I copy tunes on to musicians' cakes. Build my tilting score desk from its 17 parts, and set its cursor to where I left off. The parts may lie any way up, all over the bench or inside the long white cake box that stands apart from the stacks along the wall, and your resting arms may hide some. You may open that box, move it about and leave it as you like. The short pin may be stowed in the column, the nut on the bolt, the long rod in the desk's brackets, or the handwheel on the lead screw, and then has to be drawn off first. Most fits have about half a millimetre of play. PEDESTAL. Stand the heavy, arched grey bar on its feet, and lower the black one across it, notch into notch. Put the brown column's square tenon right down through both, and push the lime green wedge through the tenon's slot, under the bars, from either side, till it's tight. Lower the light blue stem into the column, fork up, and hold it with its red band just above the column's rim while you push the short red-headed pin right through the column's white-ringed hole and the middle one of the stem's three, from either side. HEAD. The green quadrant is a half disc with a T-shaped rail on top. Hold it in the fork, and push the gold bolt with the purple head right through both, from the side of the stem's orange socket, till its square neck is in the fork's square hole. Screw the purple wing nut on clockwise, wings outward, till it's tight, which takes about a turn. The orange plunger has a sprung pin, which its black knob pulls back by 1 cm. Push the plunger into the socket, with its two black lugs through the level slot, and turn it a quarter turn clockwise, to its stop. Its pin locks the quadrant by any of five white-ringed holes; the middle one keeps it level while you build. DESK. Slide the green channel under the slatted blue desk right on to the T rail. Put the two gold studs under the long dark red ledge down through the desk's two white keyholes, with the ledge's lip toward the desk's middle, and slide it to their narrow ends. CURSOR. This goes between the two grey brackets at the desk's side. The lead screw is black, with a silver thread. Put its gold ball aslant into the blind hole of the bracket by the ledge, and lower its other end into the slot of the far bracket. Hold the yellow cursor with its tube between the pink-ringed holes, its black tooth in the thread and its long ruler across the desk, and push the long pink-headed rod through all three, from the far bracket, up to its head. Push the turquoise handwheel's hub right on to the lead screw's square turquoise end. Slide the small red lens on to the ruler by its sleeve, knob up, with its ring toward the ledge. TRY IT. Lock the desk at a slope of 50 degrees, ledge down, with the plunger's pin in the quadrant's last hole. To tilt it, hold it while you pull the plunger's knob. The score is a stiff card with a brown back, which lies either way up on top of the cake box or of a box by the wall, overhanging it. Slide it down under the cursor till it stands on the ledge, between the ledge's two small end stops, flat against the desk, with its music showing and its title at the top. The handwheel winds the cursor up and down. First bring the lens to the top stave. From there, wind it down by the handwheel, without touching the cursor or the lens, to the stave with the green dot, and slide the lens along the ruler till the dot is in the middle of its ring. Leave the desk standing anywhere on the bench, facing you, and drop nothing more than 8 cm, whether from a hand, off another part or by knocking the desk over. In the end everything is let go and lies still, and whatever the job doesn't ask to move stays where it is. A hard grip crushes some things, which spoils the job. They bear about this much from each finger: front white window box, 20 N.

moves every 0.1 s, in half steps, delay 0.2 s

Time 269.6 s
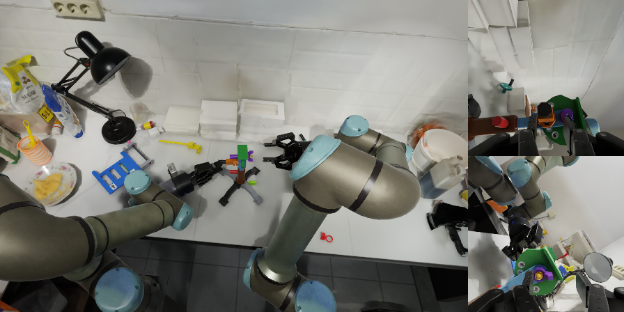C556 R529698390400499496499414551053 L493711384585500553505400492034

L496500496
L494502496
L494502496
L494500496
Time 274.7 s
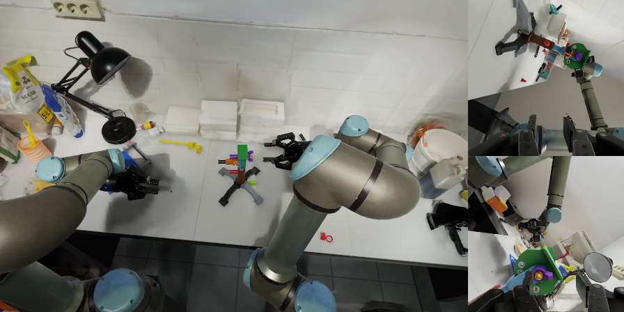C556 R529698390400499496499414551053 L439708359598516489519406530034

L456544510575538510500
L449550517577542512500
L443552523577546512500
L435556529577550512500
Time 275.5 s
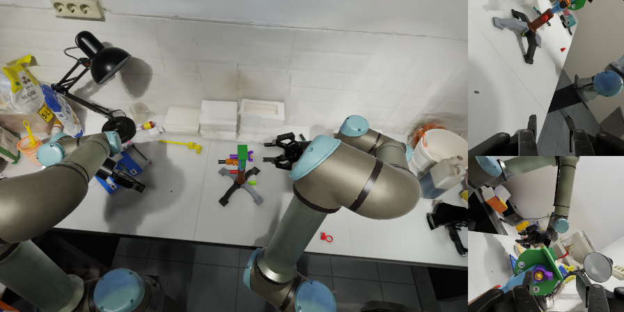C556 R529698390400499496499414551053 L419726367579552468518430431034

L407554559565560515500
L405550563561560515500
L403544565553560515500
L405538567549558518500
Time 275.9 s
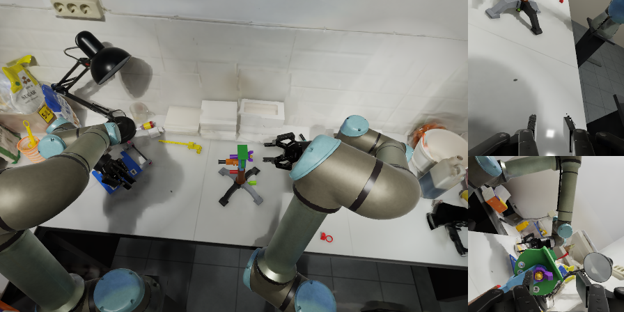C556 R529698390400499496499414551053 L402737377560573468491467406034

L407532567543556518500
L411526564539552518500
L417520562533550518500
L425516558529544519500
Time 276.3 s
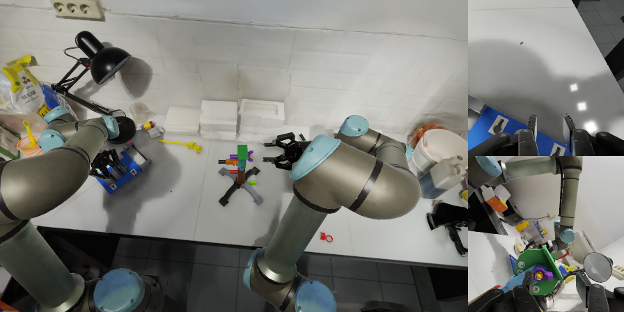C556 R529698390400499496499414551053 L385743390540587473459491409034

L432510551523540517500
L442508545517532513500
L454504536513526511500
L465504526510518507500
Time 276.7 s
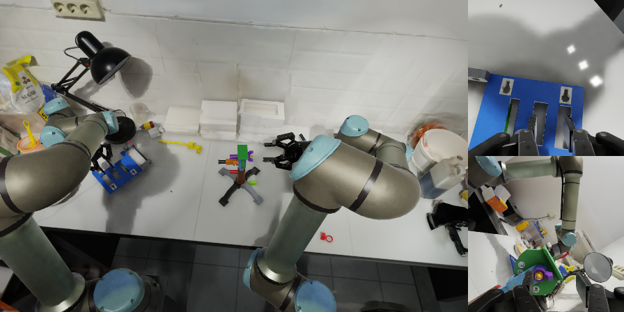C556 R529698390400499496499414551053 L372745399524595479437499422034

L481500515506512506500
L492500506502506502500
hold
hold
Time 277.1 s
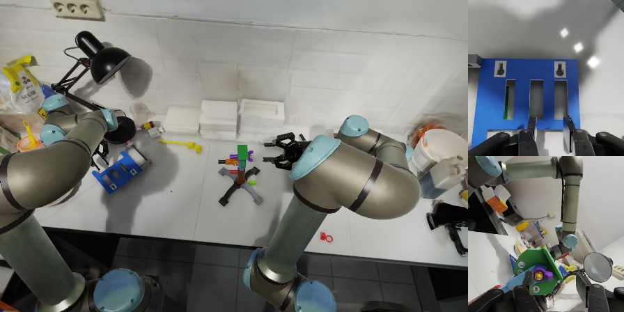C556 R529698390400499496499414551053 L367745403518597482430500428034

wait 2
L506510496
L511518489
L517524483
L513516487
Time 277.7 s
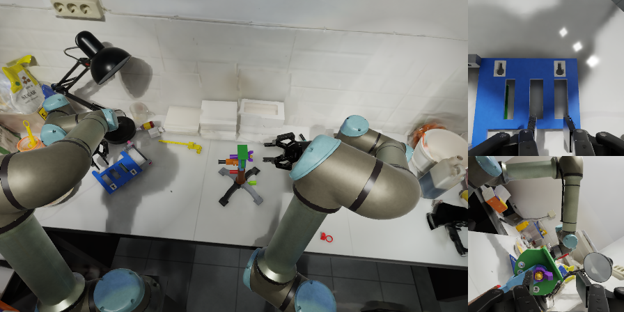C556 R529698390400499496499414551053 L368747402518597481430500429034

L513514487
L515516485
L519522483
L513514487
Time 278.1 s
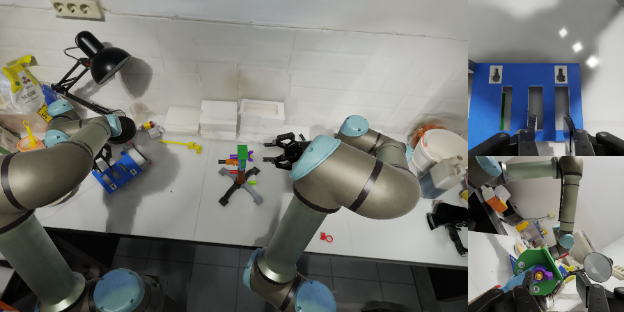C556 R529698390400499496499414551053 L371750400518596481430499429034

L508518492
L506522494
L506526496
L506522496
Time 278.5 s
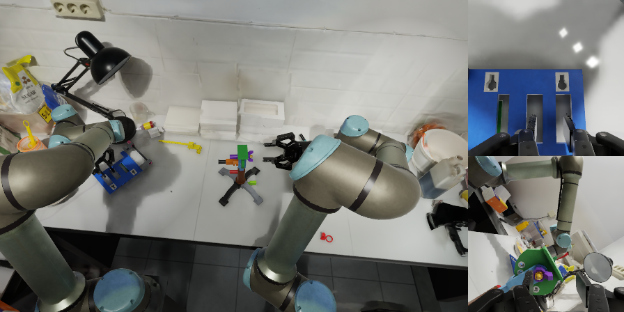C556 R529698390400499496499414551053 L373754398518597482430500429034

L506520496
L506518494
L504514496
L502510498
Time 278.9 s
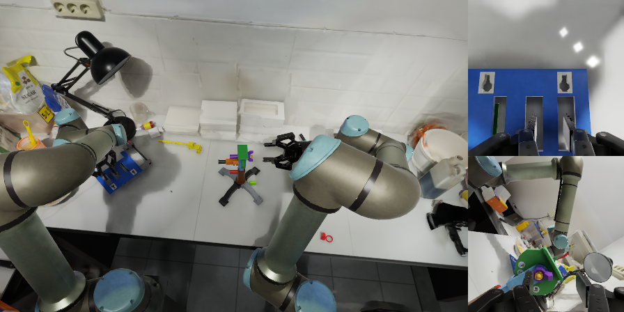C556 R529698390400499496499414551053 L373757397518597482430500429034

L502506498
L502504498
hold
L502500500502500500466
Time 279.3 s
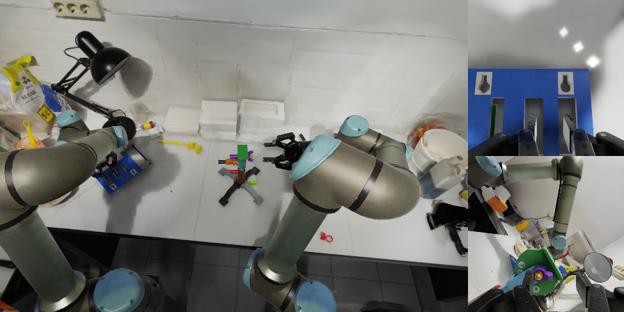C556 R529698390400499496499414551053 L374759397518597481430500429034

L502500498502500500466
L502500498502500500467
L500500500500500500481
L500500500500500500481
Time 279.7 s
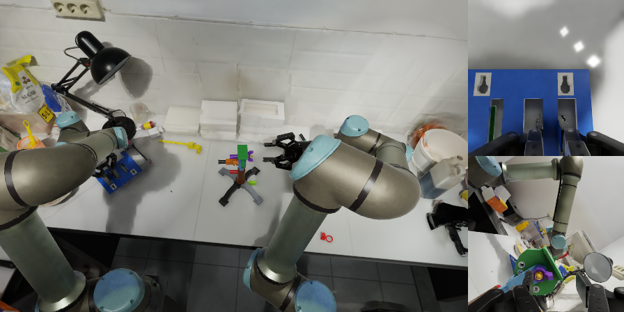C556 R529698390400499496499414551053 L374759397518597482430500429019

L500500500500500500481
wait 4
L500490500
L500482500
L500444500
L498414502
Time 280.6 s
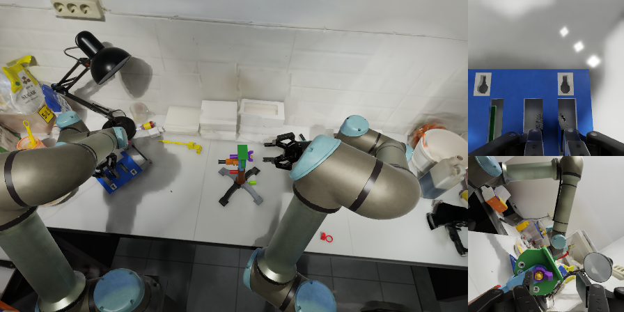C556 R529698390400499496499414551053 L374758396518597482430500429019

L498390502
L498392502
L500392502
L500392502
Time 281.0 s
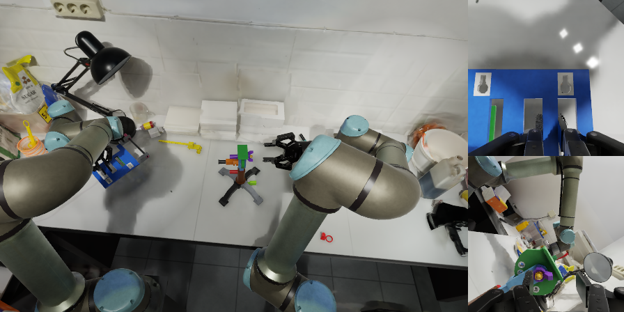C556 R529698390400499496499414551053 L374741397518597482430500429019

L500394500
L498394500
L498394500
L498392502
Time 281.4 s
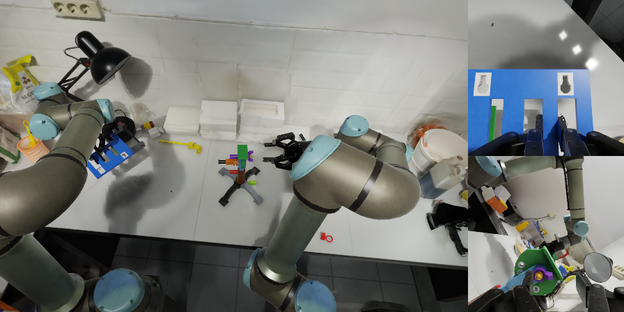C556 R529698390400499496499414551053 L374721397518597482430500429019

L500392500
L500392500
L500432500
L498470502
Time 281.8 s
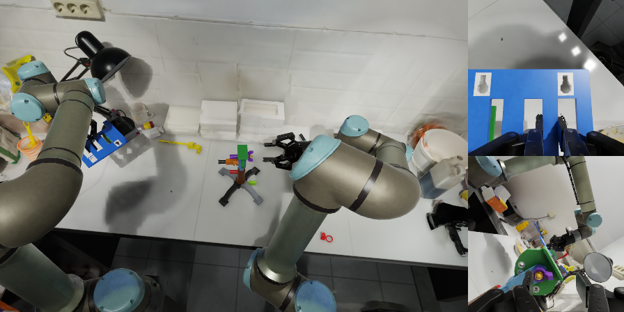C556 R529698390400499496499414551053 L374702396519597482430500429019

hold
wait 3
R530468501
R588410496
R610386491
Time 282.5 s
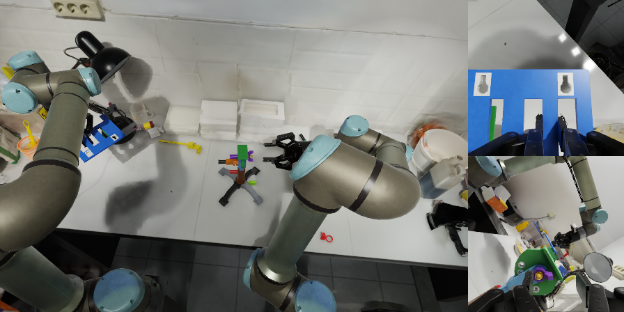C556 R530697390400498496499414551053 L374698397518597482430500429019

R572426490
R520476497
hold
hold
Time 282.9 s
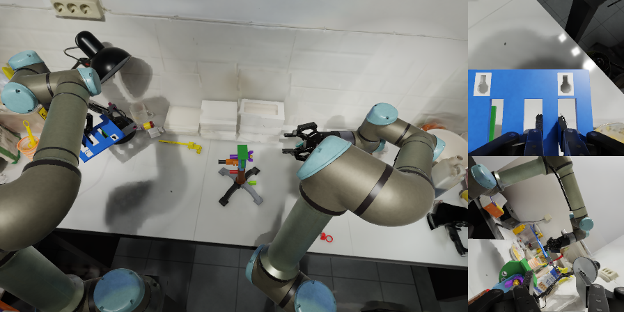C556 R544682388400499496499414551053 L374698397518597482430500429019

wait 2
L537488510502504498490
L628456532509516490490
L749410546515530477490
L696428530511524479490
L731412507511530475490
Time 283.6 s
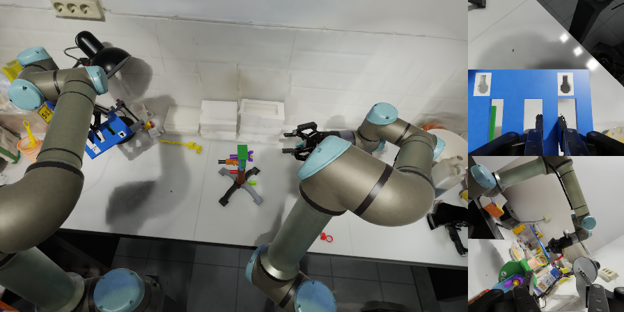C556 R544682389400499496499414551053 L394691402523596485424508435019

L759398477511536471490
L729410477509532476490
L672426459505524480490
L616448464501518486490
